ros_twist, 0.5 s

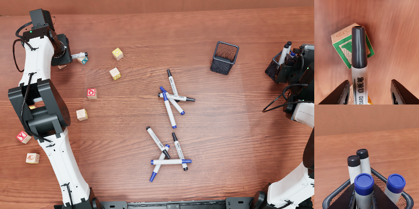R 465 -400 115, 91 -14 -38, -16 -99 0, 14. L 554 382 55, 36 5 -93, 92 16 37, 40. Camera 29 32 896, 35 2 -94, -3 -100 -3

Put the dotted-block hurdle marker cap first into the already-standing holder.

right_twist: {linear: {x: 0.000, y: 0.000, z: -0.001}, angular: {x: 0.00, y: 0.00, z: 0.00}}
right_gripper: {position: 0.008}
left_twist: {linear: {x: 0.002, y: -0.001, z: 0.000}, angular: {x: 0.00, y: 0.01, z: 0.00}}
left_gripper: {position: 0.041}
